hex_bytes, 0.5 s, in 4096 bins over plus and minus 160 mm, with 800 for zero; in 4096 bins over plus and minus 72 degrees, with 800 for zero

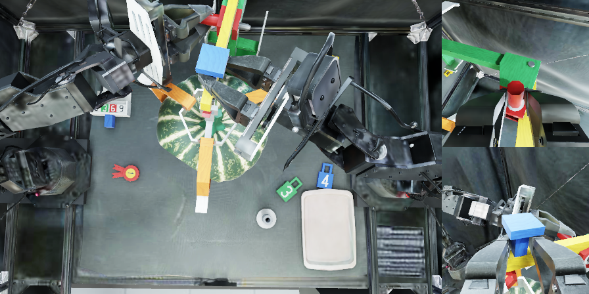R -13 365 132, -85 3 52, 52 13 84, 18. L -25 435 240, 71 28 65, 6 -94 34, 17. Camera 853, 0 100 9, 100 0 0

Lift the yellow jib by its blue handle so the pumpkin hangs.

7AC7E57FE800800800F097F5801805800800800F7F
